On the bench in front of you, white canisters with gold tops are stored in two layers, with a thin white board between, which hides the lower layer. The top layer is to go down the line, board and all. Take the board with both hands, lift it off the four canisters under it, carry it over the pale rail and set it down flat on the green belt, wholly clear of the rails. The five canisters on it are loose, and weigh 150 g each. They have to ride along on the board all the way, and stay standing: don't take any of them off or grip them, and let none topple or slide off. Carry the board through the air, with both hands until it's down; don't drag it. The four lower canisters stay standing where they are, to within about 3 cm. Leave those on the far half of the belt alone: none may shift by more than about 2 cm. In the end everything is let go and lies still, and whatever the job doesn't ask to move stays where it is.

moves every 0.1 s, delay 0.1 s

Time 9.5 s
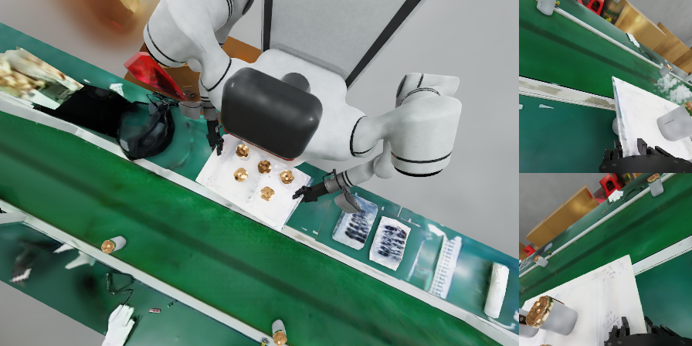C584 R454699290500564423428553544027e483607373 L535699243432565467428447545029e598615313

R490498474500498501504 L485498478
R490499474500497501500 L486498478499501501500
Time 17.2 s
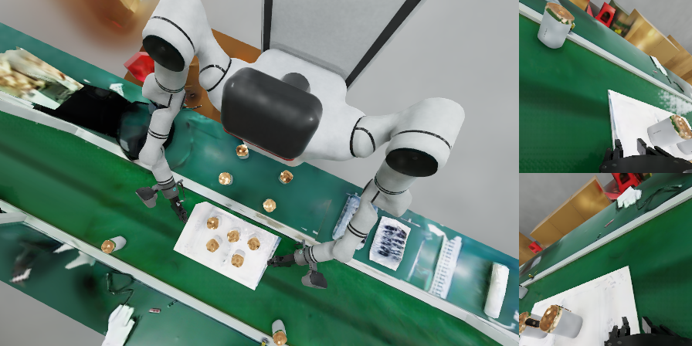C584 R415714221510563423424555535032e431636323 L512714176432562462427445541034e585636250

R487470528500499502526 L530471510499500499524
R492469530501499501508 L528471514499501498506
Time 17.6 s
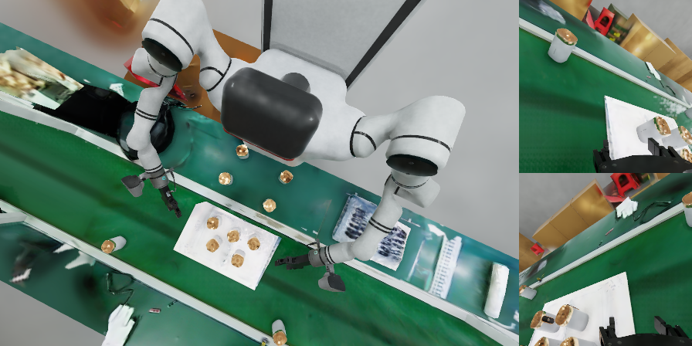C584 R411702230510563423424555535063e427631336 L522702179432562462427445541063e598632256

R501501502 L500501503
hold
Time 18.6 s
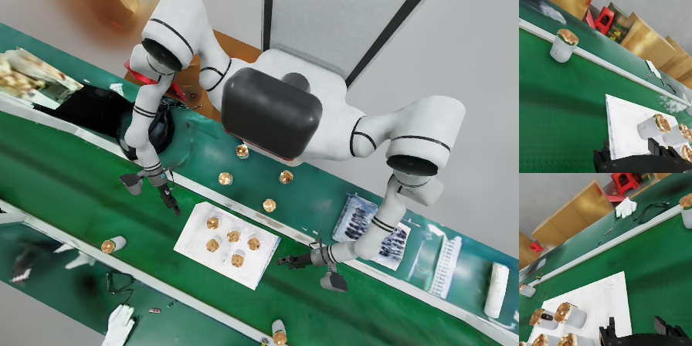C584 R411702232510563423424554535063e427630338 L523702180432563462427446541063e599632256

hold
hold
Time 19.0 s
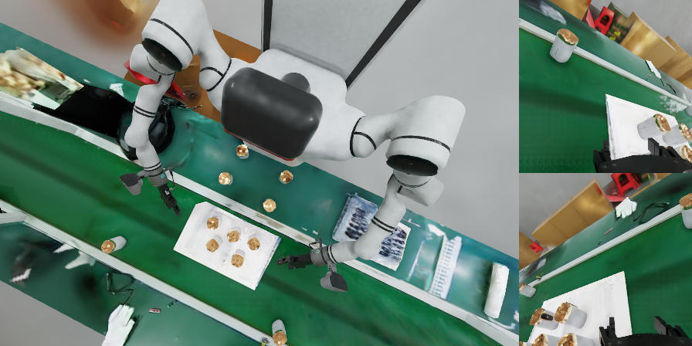C584 R411702232510563423424554535063e427630338 L523702180432563462427446541063e599632256

done
